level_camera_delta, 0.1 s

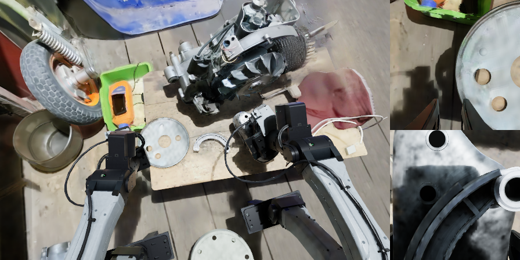R 207 653 164, -14 92 36, 86 -7 51, 93. L -198 675 104, -14 91 39, 94 -1 35, 21. Camera 750, 0 96 27, 100 0 0

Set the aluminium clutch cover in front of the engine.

R500535493493494503460 L500500500500500500499
